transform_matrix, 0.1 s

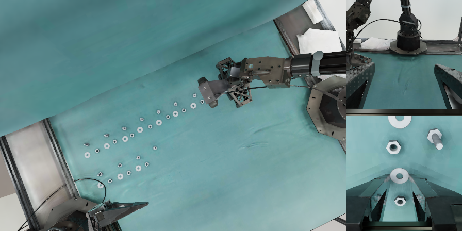R 214 -170 12, 0 0 -100, 100 1 0, 19. L 8 183 307, 3 -100 3, -100 -3 0, 62. Camera 136 75 760, 10 -5 -99, -42 -91 0
right matrix: -0.007 1.000 0.001 0.214 1.000 0.007 -0.005 -0.170 -0.005 0.001 -1.000 0.012; gripper: 0.019
left matrix: 0.004 -1.000 0.030 0.008 0.033 -0.029 -0.999 0.183 0.999 0.005 0.033 0.307; gripper: 0.062

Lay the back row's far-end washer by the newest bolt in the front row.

right matrix: -0.007 1.000 0.002 0.212 1.000 0.007 -0.003 -0.170 -0.003 0.002 -1.000 0.019; gripper: 0.000
left matrix: 0.003 -1.000 0.030 0.008 0.034 -0.030 -0.999 0.183 0.999 0.004 0.034 0.307
